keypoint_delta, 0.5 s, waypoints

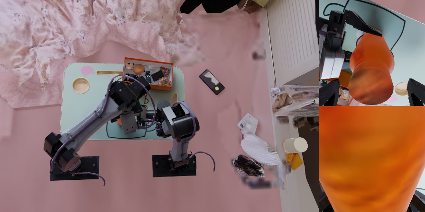R -12 1068 206, -100 10 0, -1 -5 100, 69. L -15 937 197, 0 100 0, -92 0 -38, 73. Camera 1164, 13 96 23, 99 -13 0

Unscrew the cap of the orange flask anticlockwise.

R502506497498503546502511465 L504509505503499501494500498
